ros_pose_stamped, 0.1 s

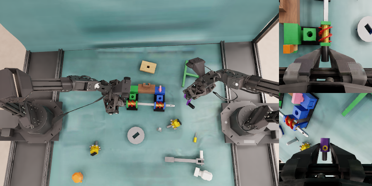R 109 -215 84, -14 40 -90, 44 -79 -42, 22. L 81 84 54, -16 -48 -86, -99 3 17, 15. Camera -159 -6 1039, 28 2 -96, 1 -100 -1
right_pose: {position: {x: 0.1086, y: -0.2151, z: 0.0840}, orientation: {x: -0.946, y: -0.238, z: 0.021, w: 0.219}}
right_gripper: {position: 0.0216}
left_pose: {position: {x: 0.0809, y: 0.0841, z: 0.0542}, orientation: {x: 0.687, y: -0.677, z: 0.116, w: 0.236}}
left_gripper: {position: 0.0146}

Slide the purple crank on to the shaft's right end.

right_pose: {position: {x: 0.0881, y: -0.2008, z: 0.0735}, orientation: {x: -0.865, y: -0.436, z: -0.045, w: 0.244}}
right_gripper: {position: 0.0000}
left_pose: {position: {x: 0.0806, y: 0.0841, z: 0.0543}, orientation: {x: 0.687, y: -0.677, z: 0.116, w: 0.237}}
left_gripper: {position: 0.0000}
